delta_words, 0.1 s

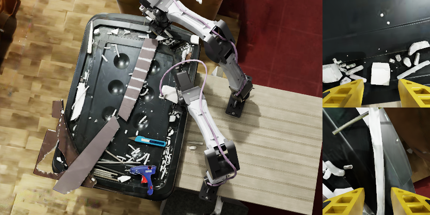R -4 1231 502, -7 100 7, 66 -1 75, 31. L 78 1228 166, -16 99 5, 35 1 94, 41. Camera 1259, 0 99 12, 100 0 0

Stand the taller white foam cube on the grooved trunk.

R left 4 down 4 away 3 tipaway 1 ccw 1 tipleft 1 close 1 L down 13 near 2 tipaway 0 close 2
